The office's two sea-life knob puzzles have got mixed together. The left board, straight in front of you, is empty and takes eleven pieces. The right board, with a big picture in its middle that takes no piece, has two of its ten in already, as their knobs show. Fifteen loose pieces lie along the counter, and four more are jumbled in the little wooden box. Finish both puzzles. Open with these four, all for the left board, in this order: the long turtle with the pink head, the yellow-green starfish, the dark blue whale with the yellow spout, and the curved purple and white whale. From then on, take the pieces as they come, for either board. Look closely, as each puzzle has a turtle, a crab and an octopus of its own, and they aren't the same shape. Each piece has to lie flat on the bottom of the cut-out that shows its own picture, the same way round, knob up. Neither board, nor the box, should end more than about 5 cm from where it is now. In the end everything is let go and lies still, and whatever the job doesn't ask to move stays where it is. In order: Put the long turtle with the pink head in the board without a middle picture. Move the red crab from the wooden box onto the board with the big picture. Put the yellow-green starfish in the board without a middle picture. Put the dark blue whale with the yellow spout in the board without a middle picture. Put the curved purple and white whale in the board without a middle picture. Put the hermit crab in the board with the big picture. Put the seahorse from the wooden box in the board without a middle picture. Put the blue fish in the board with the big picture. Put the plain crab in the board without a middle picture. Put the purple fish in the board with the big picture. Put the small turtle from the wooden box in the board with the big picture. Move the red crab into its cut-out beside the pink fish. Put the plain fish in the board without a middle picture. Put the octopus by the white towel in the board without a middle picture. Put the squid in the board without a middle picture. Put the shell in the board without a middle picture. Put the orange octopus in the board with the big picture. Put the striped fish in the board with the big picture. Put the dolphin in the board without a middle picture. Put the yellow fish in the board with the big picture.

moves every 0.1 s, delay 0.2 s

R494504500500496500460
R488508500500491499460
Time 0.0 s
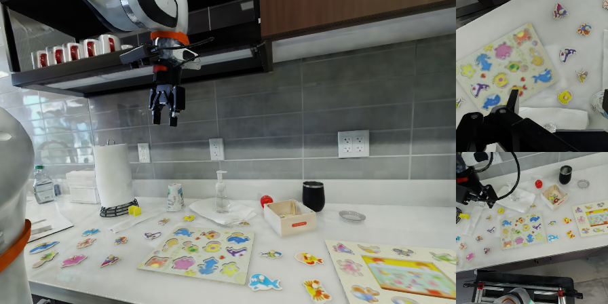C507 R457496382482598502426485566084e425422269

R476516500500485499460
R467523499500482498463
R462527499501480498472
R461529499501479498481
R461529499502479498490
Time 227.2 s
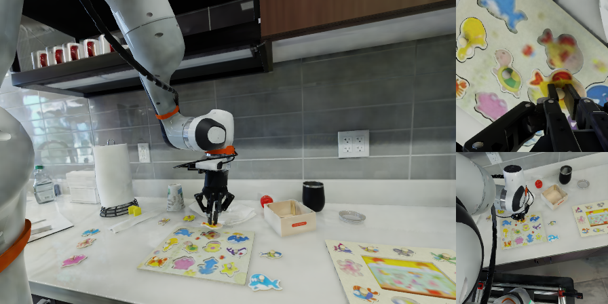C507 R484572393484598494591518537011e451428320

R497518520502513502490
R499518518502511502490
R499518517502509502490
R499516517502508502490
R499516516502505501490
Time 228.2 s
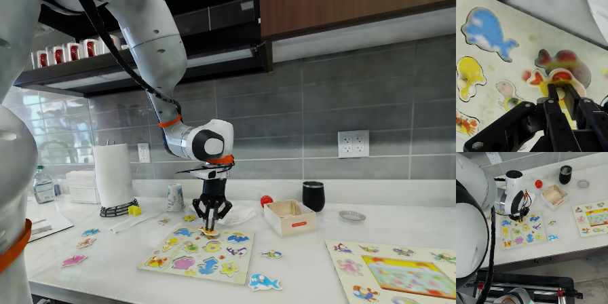C507 R481579396481598496597520515011e452432326

R500508515
R501507512
R501506508
R502504504
R502501501
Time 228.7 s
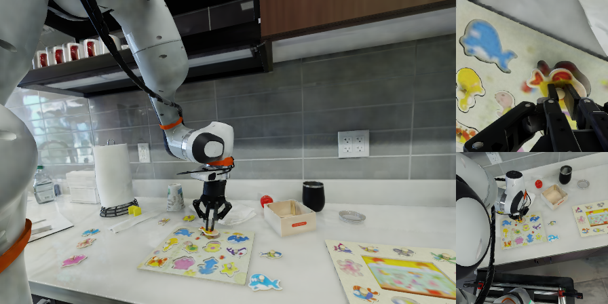C507 R481581399480598498597520514011e453433328

R502499499
R501498498
R500498498
R499498498
R498498498
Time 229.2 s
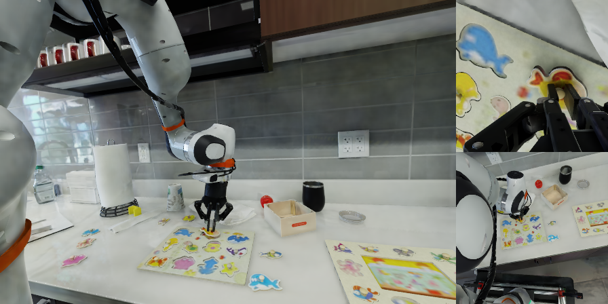C507 R481582400480598498597520514011e454434329

R498498498
R499498498
R499498498
R499498498
R499500498
R499502498500499500490
R499504498
R499505498
R500506498
R501506499
R503505499
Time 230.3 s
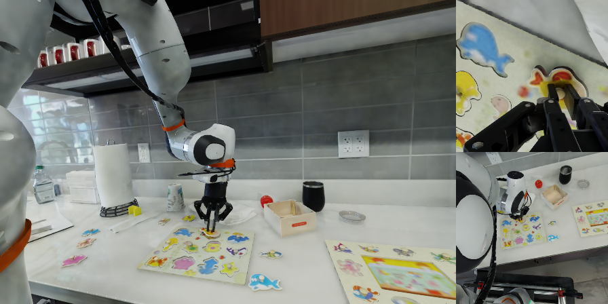C507 R481582400479598498597521516011e454434329

R503505500
R504505500
R504505500
R503505501500500500514
R502505501500500500507
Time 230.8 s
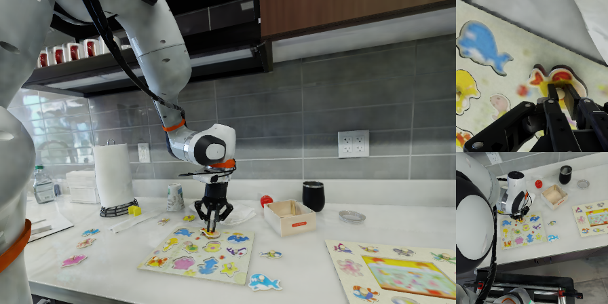C507 R482582399479598498597521516011e454434329

R502505501500500500507
R502505501
R502505501
R501505501
R501504502
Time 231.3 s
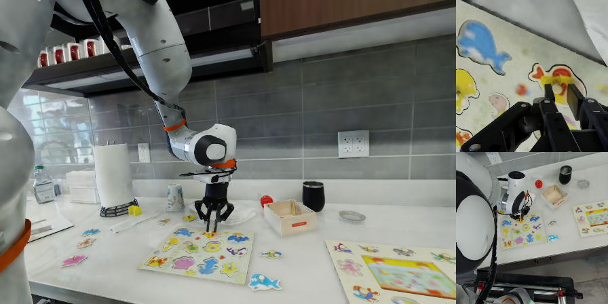C507 R482582399479598499597521516017e454434329

R501503502
R501501502
R501500502
R500499502500500500512
R500499502500500500512
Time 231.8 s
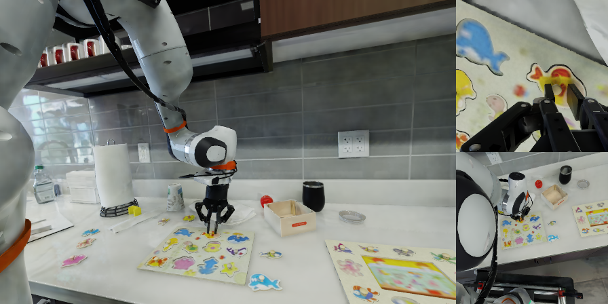C507 R482584399479598498597521516017e455435330

R500499501499500500510
hold
hold
R499500498
R499499498
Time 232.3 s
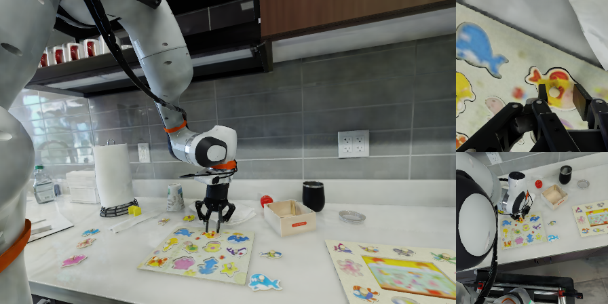C507 R483583400480598499597520516030e455435330

R499499498
R499499498
R499499498
R499499499
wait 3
R501499499
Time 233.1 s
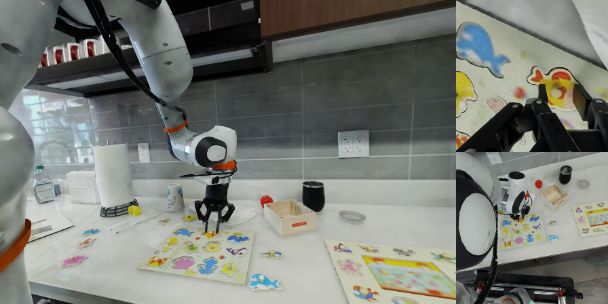C507 R482583400479598498596521516030e455435330

hold
hold
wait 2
R500497499501500496500
R501495499501500493500
R501489500502500489500
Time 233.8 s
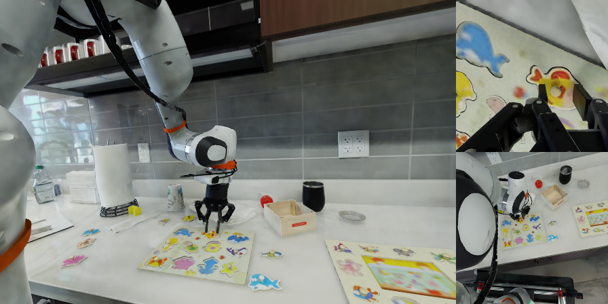C507 R482583400479598498597521515030e455435330

R500483500503500486500
R496472498504495485500
R492463496505489486500
R482462495505483491500
R474463494505479495500
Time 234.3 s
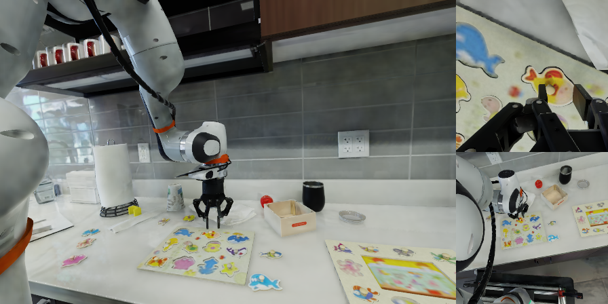C507 R483579401493600496598507519030e450433328

R466472492504476498500
R461480491503474499500
R457488490502472500500
R455493491501472501500
R455495492501471501500
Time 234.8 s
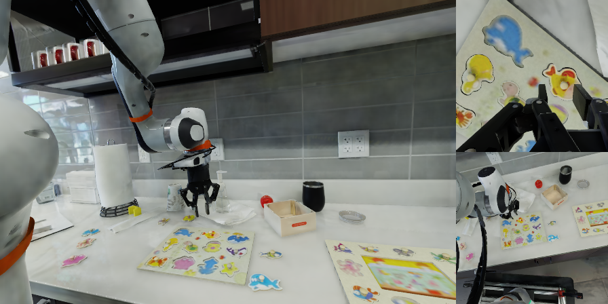C507 R474569402501600499590500543030e444427319

R456496494501471501500
R458497498501471501500
R459497503502471501500
R466497513502471500500
R472498521502471500500
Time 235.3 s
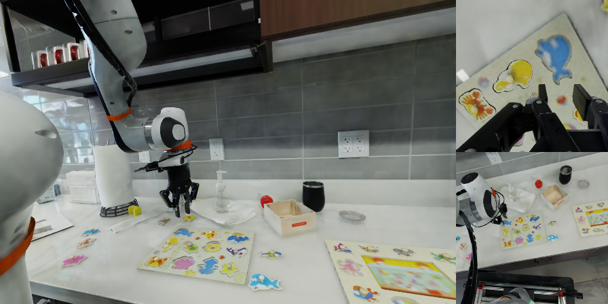C507 R457568402500600498571501571030e440425316

R484498532502471500500
R493500540501471501500
R502503544500471501500
R507506546499471501500
R509509546499472501500
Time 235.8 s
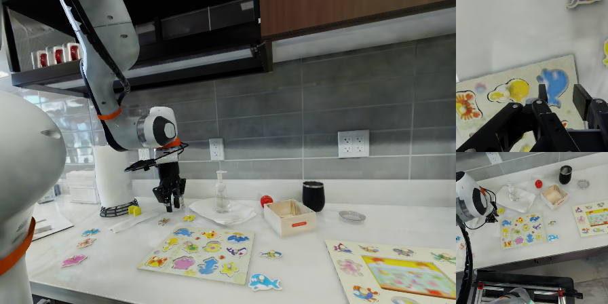C507 R449566410501600500543499590030e439426319

R510511546499472501500
R510515545499471501500
R509519544499471502500
R507527539499471502500
R506533534499472502500
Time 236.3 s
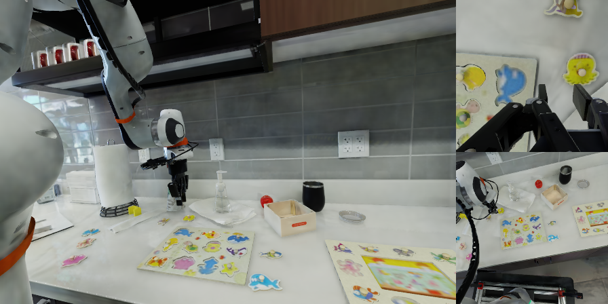C507 R452567425502600500511500599030e441432329

R503529524500479502500
R501529517500483502500
R499525513501485502500
R498523511501486502500
R498520510502488502500
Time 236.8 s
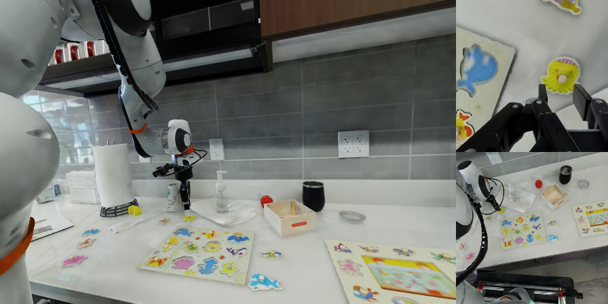C507 R455575433502600498484502599030e444439339

R498518510503491502500
R498517509503494502500
R498516508503496502500
R498514507503497502500
R498513507503497502500
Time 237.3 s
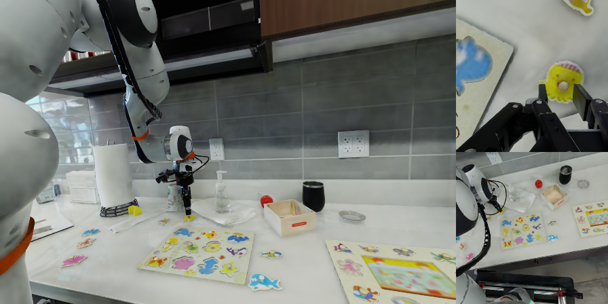C507 R455581434502600497476503597030e445443343

R498512507503497502500
R498510507503497502500
R498508507503497502500
R499506507503497502500
R499505507504497502500
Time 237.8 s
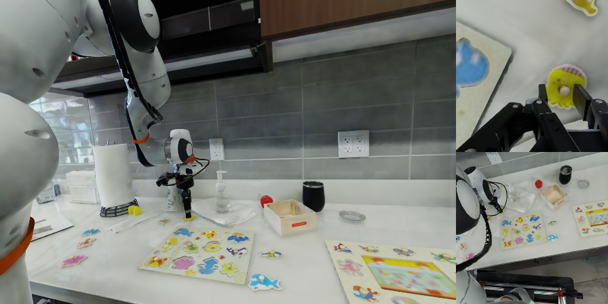C507 R455584434501600497475504597030e446444345

R499505505503498502500
R498504503
R498502501
R498500500
R498499500
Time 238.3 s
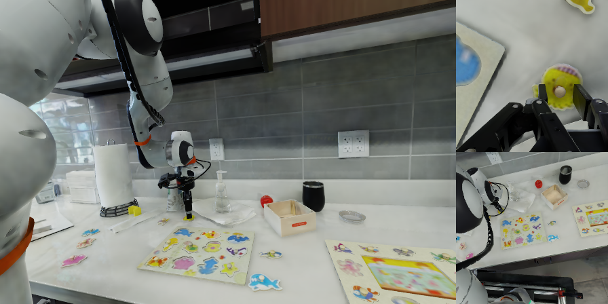C507 R455586435500600499473500596030e447445345

hold
hold
hold
hold
hold
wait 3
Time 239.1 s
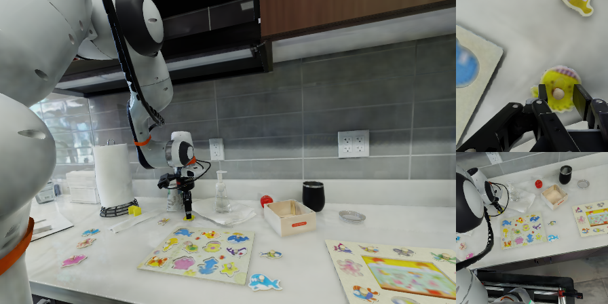C507 R454586436500600500473500596030e447445346

R500499499500500500470
R500499499500499499470
R500499499500499499472
R500499499500500499481
R500499499500500499489
